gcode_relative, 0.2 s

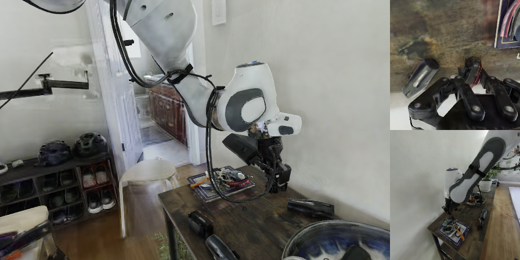R 730 40 33, 22 -6 -97, 18 98 -2, 34. Camera 296 -387 404, 39 86 -32, 90 -44 -7

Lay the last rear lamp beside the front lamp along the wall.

G91 G1 X-2.4 Y-0.6 Z-2.3 A0.0 B0.0 C0.0 S0.0
